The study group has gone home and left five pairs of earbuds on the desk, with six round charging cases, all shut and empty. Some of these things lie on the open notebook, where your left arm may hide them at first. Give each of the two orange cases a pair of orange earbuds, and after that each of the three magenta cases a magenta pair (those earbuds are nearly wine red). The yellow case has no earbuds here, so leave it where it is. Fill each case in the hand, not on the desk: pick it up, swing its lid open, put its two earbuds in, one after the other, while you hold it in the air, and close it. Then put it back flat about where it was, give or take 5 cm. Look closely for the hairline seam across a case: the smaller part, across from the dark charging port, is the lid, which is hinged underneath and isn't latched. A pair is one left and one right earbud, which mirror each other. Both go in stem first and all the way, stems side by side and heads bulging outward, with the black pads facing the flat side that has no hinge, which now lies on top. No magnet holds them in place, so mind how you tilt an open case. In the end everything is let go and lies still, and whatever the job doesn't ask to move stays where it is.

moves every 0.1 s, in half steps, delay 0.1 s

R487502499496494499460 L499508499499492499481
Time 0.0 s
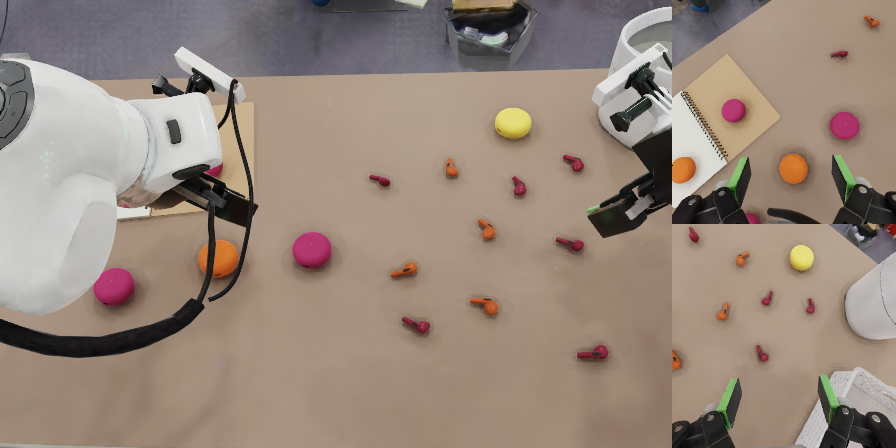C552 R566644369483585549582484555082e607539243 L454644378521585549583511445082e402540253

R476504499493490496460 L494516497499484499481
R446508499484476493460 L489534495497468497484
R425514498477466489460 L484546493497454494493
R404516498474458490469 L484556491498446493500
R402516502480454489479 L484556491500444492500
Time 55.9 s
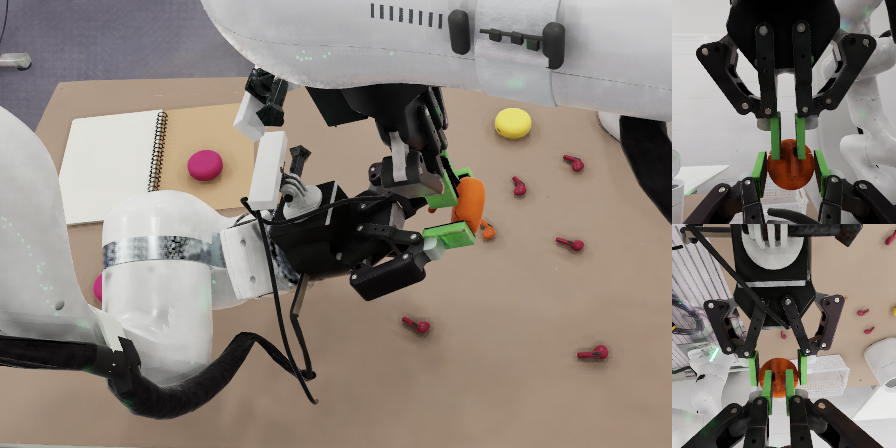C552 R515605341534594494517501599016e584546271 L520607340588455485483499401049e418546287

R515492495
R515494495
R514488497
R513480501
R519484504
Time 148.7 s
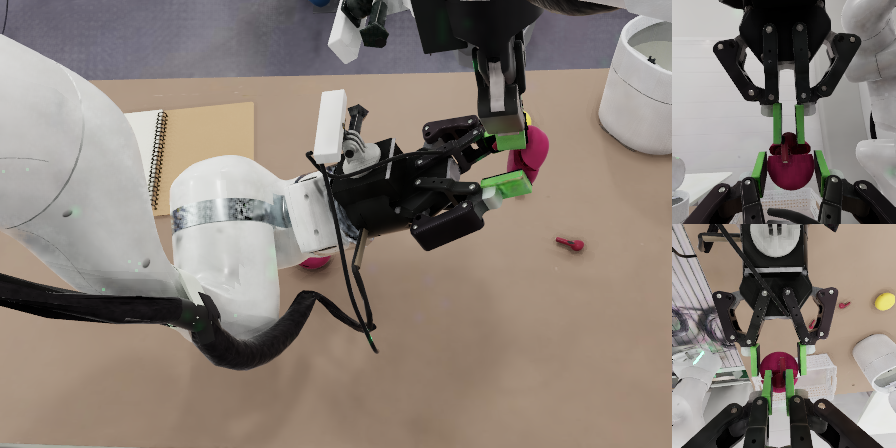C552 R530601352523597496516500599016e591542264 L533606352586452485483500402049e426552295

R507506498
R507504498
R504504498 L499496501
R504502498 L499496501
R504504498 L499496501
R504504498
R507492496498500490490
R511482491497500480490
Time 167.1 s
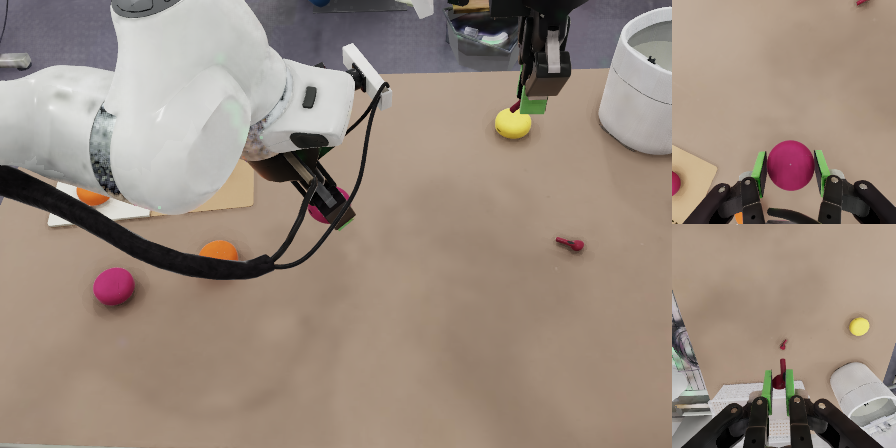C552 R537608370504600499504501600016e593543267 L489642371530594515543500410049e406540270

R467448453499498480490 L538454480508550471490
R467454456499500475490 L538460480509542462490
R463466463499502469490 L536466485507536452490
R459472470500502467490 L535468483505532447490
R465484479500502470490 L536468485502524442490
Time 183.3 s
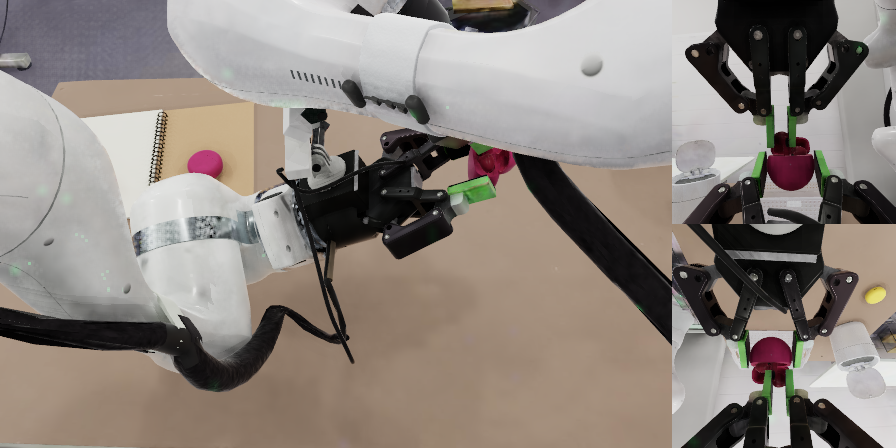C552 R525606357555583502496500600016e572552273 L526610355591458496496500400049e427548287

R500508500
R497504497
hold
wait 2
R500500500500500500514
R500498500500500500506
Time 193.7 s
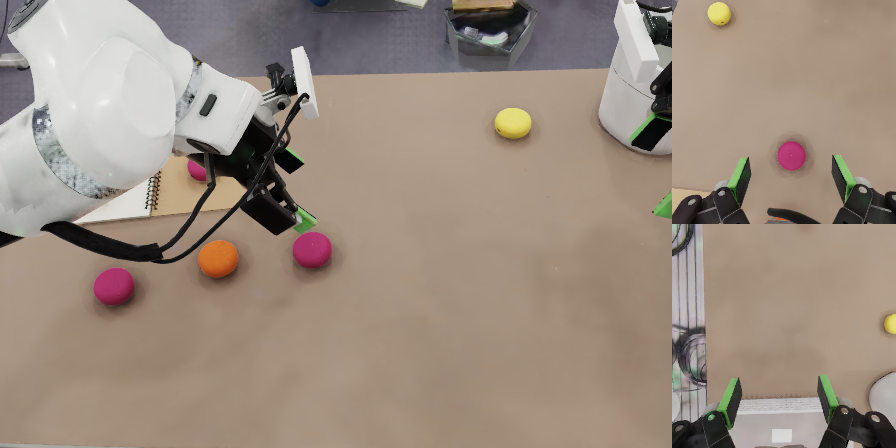C552 R562621354466594500502501600081e624541241 L480646375551585510519500402082e402540272

done
